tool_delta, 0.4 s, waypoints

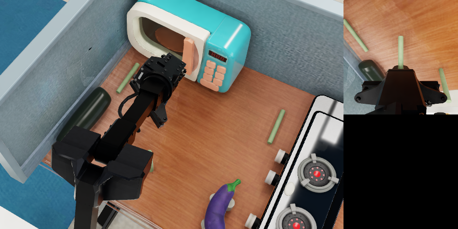R -56 789 445, -34 94 1, 53 20 -82, 9. Camera 857, 0 87 49, 100 0 0

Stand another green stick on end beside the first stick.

R490543478515456532494
